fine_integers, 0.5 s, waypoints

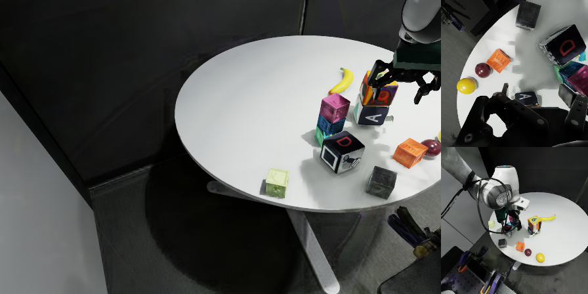R 501 -72 183, -1 0 -100, 67 74 -1, 88. Camera 142 544 655, 66 -24 -71, -43 -90 -9
50063,-7175,18252,-11290,-29216,138,8820

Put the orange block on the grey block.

43132,-11924,8617,-20477,-23767,74,8820
